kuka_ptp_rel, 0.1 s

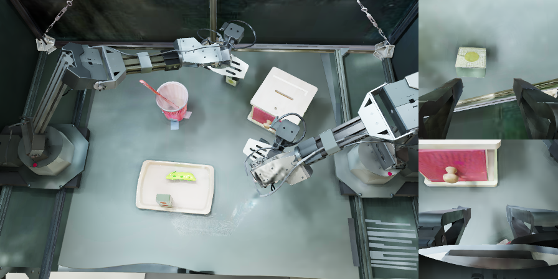R joints 16 13 27 -28 83 150, 20 -193 74, 58 -32 -75, -49 -87 -2, 45. L joints 23 40 -21 24 53 -54, 295 -47 63, 43 -18 -88, 41 91 1, 58. Camera -317 -21 955, 38 2 -92, 3 -100 -1

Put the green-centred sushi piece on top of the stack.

R: GRIP(45.8)
L: PTP_REL {A1 0.07, A2 1.14, A3 -1.03, A4 -0.75, A5 0.01, A6 0.90}
L: GRIP(58.8)
